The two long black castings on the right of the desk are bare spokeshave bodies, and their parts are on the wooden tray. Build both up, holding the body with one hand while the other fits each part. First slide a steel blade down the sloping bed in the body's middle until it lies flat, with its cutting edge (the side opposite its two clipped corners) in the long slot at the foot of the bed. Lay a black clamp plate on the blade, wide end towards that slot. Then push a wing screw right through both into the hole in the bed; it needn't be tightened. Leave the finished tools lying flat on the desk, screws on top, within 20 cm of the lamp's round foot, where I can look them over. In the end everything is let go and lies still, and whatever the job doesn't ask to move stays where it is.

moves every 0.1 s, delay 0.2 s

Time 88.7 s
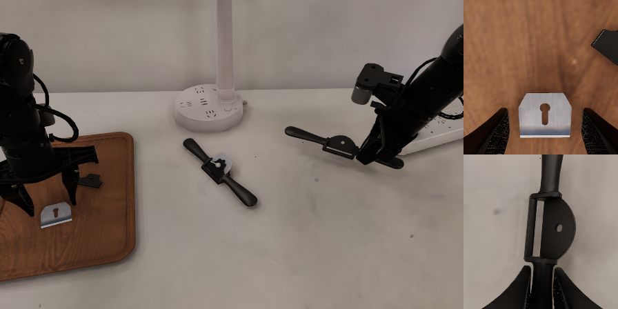C540 R556604374462591519549502587016 L433612351498600505593500536054

R456478495495508496500
R469484497497506497500
R471485498499507497500
R470486500500508497500
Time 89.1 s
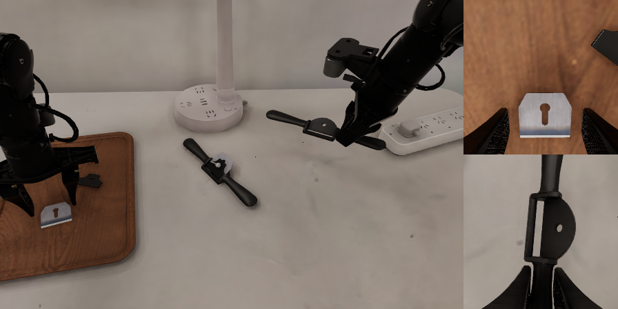C540 R545596372467593516554505584016 L433612351498600505593500536054

R464485501500510496500
R470485502502508497500
R467487501502508498500
R465489500502509498500
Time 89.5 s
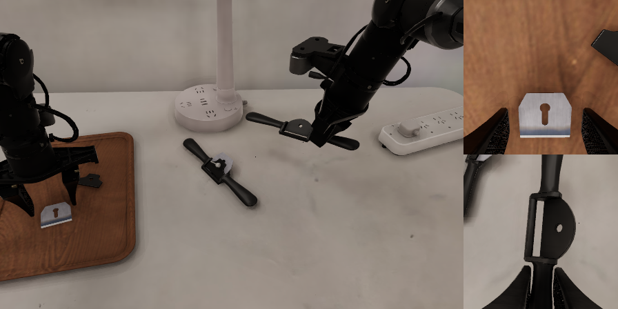C540 R534594371472595514561506579016 L433612351498600505593500536054

R462487502503511497500
R471489503503509498500
R468490502503509498500
R465491502504510499500
